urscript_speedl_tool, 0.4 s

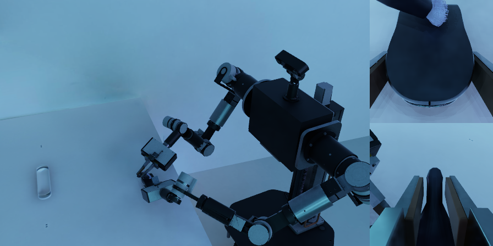R -192 1165 1306, -62 35 -70, -79 -23 57, 16. L -148 1232 1305, -37 49 79, 90 -1 43, 56. Base. Camera 1255, 0 56 83, 100 0 0

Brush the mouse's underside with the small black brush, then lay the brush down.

speedl(in_tool([-0.011, -0.012, -0.026, 0.00, 0.00, 0.00]), a=5) # right
rq_move(255) # right
speedl(in_tool([0.000, 0.000, 0.000, 0.00, 0.00, 0.00]), a=5) # left
rq_move(83) # left
set_base([0.000, 0.000, 0.000])
